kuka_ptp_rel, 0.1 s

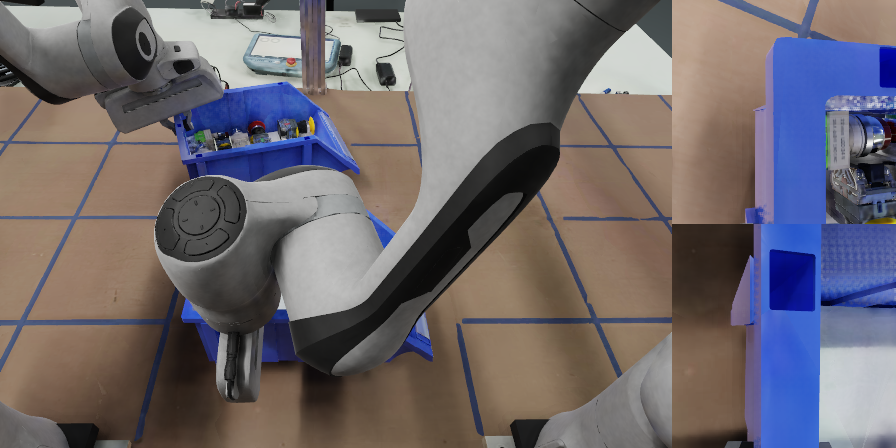R joints 32 10 40 -145 -43 150 64, 143 67 160, 25 -1 -97, 97 -1 25, 7. L joints -4 22 -7 -125 -18 152 32, 566 247 157, 7 -21 -98, 30 -93 22, 8. Camera -153 -21 676, 67 -3 -74, -2 -100 2

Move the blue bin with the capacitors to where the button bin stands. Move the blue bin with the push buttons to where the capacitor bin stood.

R: PTP_REL {A1 -1.04, A2 -1.82, A3 -0.04, A4 -2.18, A5 0.93, A6 1.46, A7 -1.42}
R: GRIP(0.0)
L: PTP_REL {A1 1.25, A2 -0.48, A3 -0.05, A4 -0.74, A5 -0.44, A6 -0.09, A7 2.01}
L: GRIP(0.0)
